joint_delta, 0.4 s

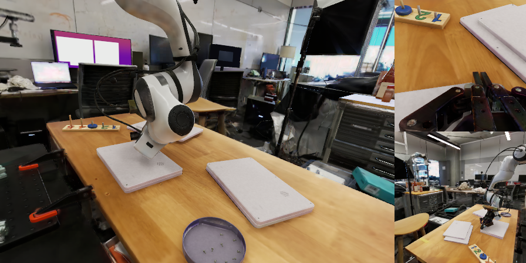R joints -16 35 3 -131 83 118 15, 478 93 36, 21 86 -46, 97 -24 0, 2. Camera 107 -541 333, 67 66 -34, 72 -69 8

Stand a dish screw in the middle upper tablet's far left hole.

R494510500505500488492498
